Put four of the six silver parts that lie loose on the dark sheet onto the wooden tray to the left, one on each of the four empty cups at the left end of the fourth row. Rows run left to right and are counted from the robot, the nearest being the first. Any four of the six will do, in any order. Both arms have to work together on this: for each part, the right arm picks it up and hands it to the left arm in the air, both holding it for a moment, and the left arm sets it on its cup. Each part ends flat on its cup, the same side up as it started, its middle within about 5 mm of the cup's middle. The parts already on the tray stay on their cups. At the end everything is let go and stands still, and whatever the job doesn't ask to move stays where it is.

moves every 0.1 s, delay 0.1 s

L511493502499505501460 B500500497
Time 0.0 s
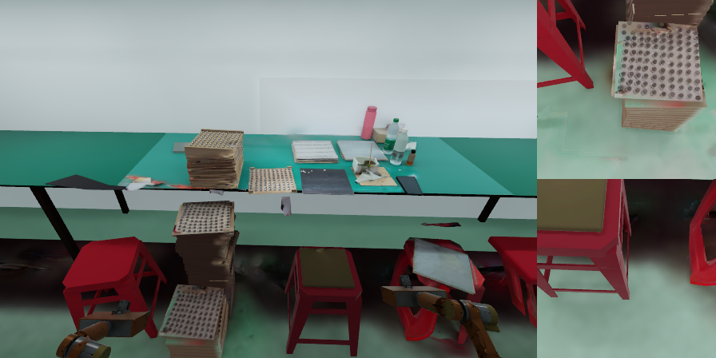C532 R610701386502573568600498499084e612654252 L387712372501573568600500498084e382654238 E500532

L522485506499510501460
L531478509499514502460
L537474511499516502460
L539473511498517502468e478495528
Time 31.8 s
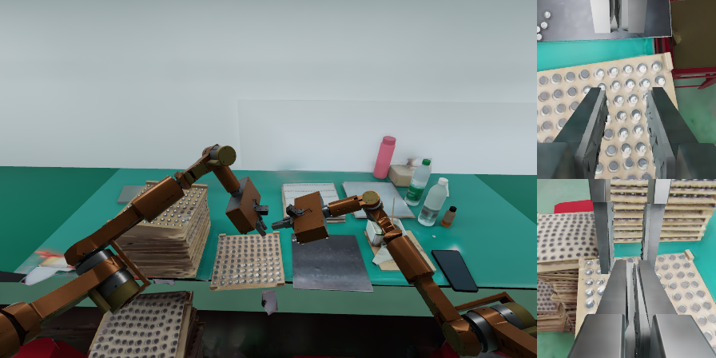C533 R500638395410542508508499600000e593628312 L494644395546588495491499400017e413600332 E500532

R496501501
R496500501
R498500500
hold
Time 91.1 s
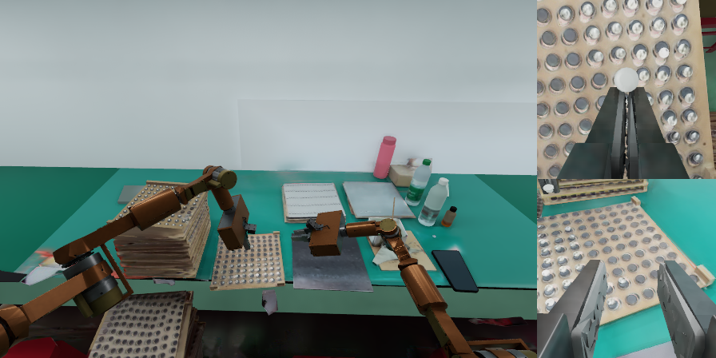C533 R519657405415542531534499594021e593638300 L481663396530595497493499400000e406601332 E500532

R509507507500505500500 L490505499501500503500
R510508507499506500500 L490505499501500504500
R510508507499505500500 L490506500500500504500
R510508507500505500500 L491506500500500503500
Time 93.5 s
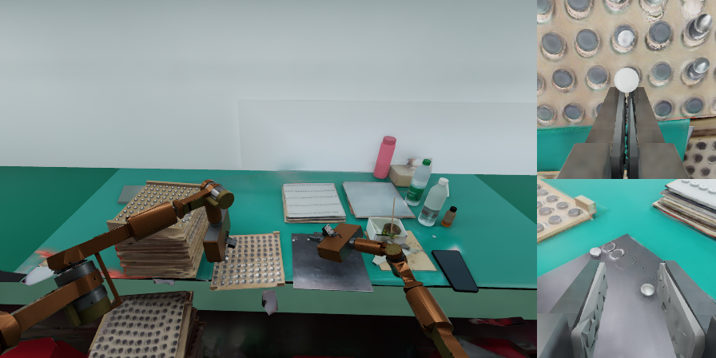C533 R539675422433542562568499574021e594642293 L459676396504600500495500400000e403604331 E500532

R503505503 L497503500
R502504503500502500500 L497503500500500501500
R502503503 L497503499
R502503502500502500500 L498502499500500502500
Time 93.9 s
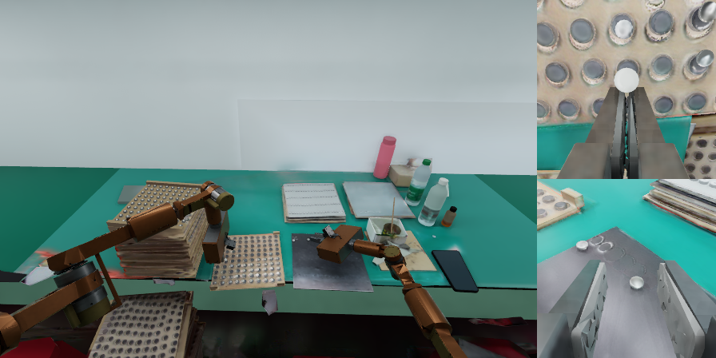C533 R540677424436542564570499571021e593642293 L458678396503600500495500400000e403605330 E500532

R500503502 L499503500
R499503502 L499504501
R499503502 L500504500
R498503502 L500504500
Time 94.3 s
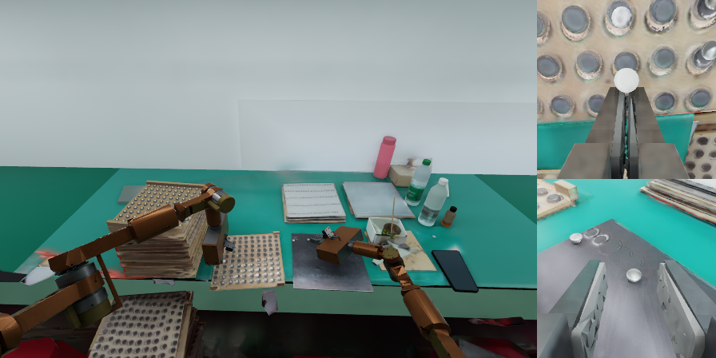C533 R540679424437542565571499570021e593642293 L456679396500600500495500400000e403605330 E500532

R498502502 L500504499
R498502502 L500504499
R499503502 L500504500
R499503502 L500504500
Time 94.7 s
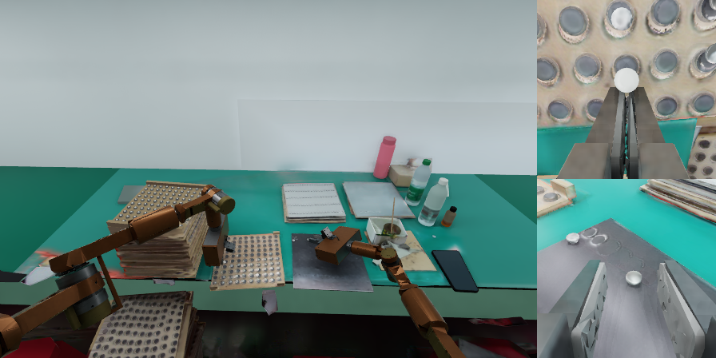C533 R539680425437542565571499570021e592641294 L457681396501600500495500400000e404605330 E500532

R498503502 L500504500500500501500
hold
hold
hold
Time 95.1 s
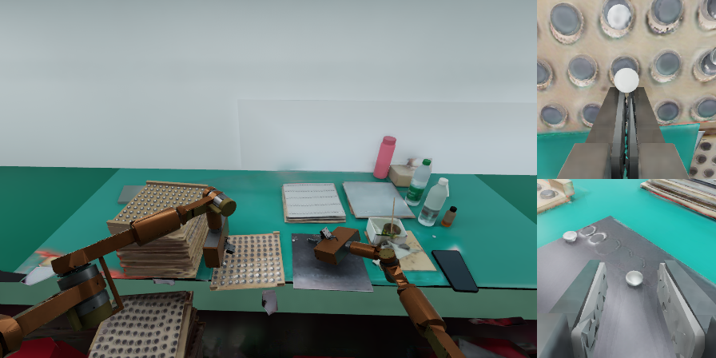C533 R538681426437542565571499570021e592641295 L456682395500600499495499400000e404605330 E500532

hold
R500500501500500500493
R499501502500500500493 L500501500
R498501503 L500502500
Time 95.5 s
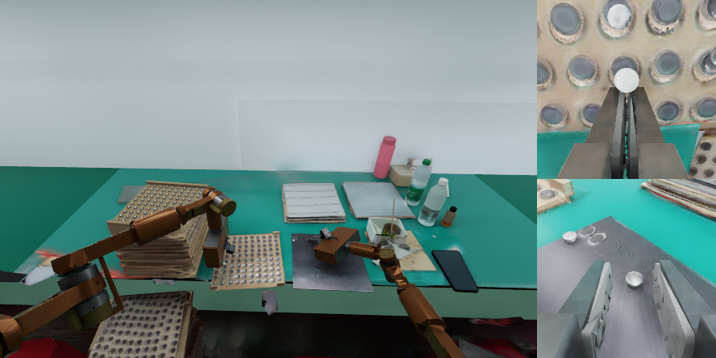C533 R538681426437542565571499570017e592641295 L456682395500600499495499400000e404605330 E500532

R497502503 L500503500
R497502503 L500503500
R498501503 L499502500
R498501503 L500502500
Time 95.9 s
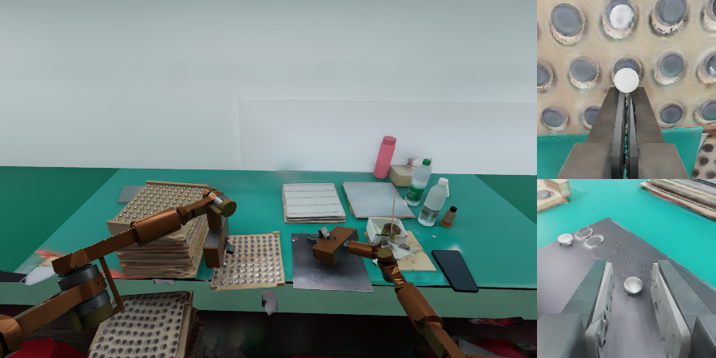C533 R537682427437542565571499570015e591639297 L457683396500600500495500400000e405606330 E500532

R498502503 L500502500
hold
hold
hold
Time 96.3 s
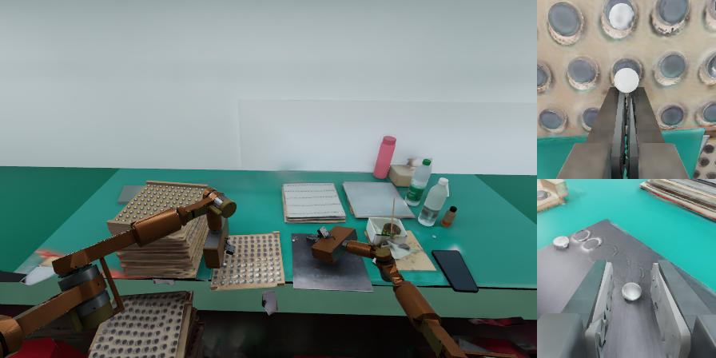C533 R537682428437542565571499570015e591639298 L456683396500600500495500400000e405606329 E500532

hold
R500501500 L500502500
R499502501 L500504500
R499503501 L499504500
R499503501 L500504500
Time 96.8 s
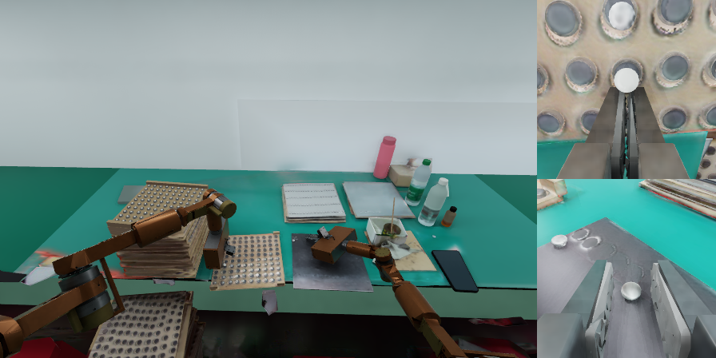C533 R537683428437542565571499570015e590638298 L456684396500600500495500400000e405606329 E500532

R499502501 L500503500
R499502501
R500503500
hold
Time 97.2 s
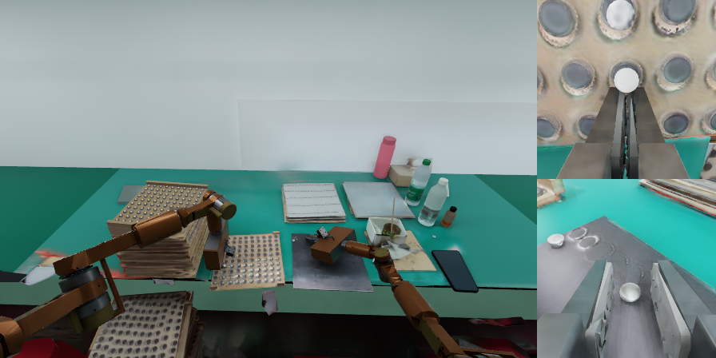C533 R536684429437542565571499570015e590638299 L456685396500600500495500400000e405606329 E500532

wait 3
R499500500
R499500501
hold
hold
